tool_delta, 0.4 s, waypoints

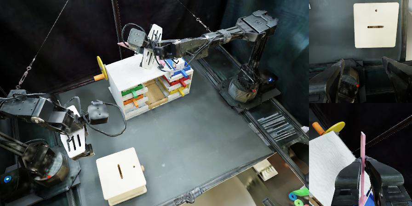R -72 538 663, -67 43 61, 28 -61 74, 3. L -204 612 296, 24 97 11, 38 1 -92, 67. Camera 889, 0 80 59, 100 0 0

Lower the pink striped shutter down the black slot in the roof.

R453589519519465544497 L500500500500500500501
